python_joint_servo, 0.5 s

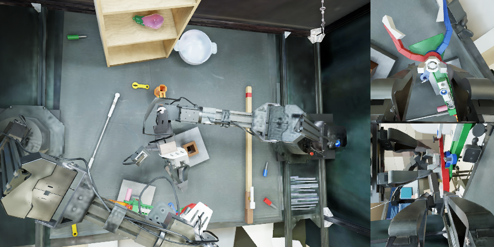R joints -8 51 -34 77 107 -24, -137 30 164, -97 -22 -12, 10 7 -99, 18. L joints -28 26 -26 0 89 -171, -232 35 171, 1 -1 -100, -80 61 -2, 41. Camera -4 200 850, 6 -26 -96, -1 -97 26
right.servo_j([-0.146, 0.895, -0.592, 1.346, 1.865, -0.425])
right.gripper.move(0.018)
left.servo_j([-0.480, 0.459, -0.460, 0.006, 1.561, -2.991])
left.gripper.move(0.041)

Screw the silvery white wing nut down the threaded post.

right.gripper.move(0.017)
left.servo_j([-0.478, 0.462, -0.465, 0.005, 1.561, -2.812])
left.gripper.move(0.030)
